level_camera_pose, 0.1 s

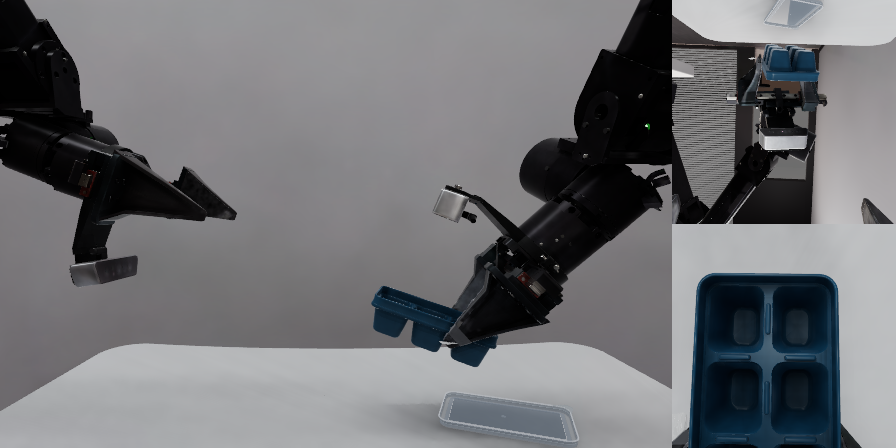R 111 111 393, -72 68 13, 22 4 97, 64. L -118 2 403, 93 35 -4, 4 2 100, 88. Camera 204, 0 4 100, 100 1 0
R528528348428568513522504597064 L470501351593535496504502600088

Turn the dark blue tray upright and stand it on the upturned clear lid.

R535531348437576515527503596048
